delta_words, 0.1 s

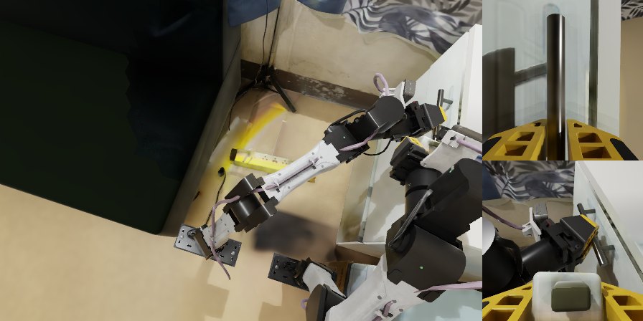R 348 522 178, 40 46 79, 89 -1 -45, 36. L 455 610 280, 99 0 15, 0 -100 2, 12. Camera 1321, 1 96 28, 100 -1 0

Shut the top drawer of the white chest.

R close 14 L left 63 up 1 away 18 tipleft 1 close 11
